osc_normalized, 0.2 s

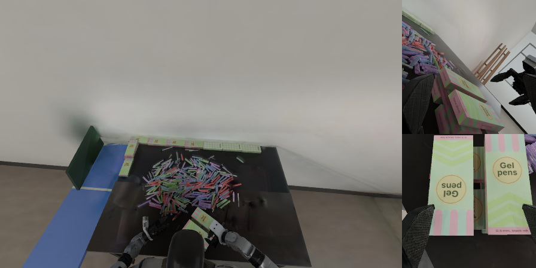R 192 -87 122, 35 61 -71, 86 -51 0, 81. L 221 148 134, 60 -77 22, -65 -31 70, 81. Camera -57 -27 1113, 69 3 -73, 8 -100 3

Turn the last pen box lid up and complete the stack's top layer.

done
